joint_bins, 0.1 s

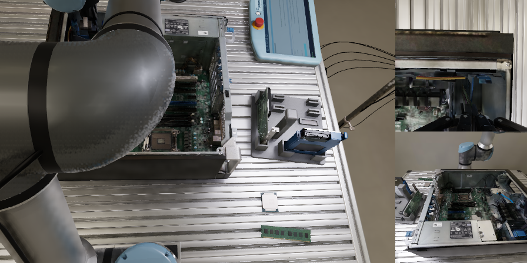R joints 91 -69 96 -117 -91 92, 607 137 149, 1 0 -100, 100 -2 1, 3. Camera 11 -16 865, 38 -13 -91, -6 -99 12

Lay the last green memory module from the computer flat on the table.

128 127 127 130 128 128 0
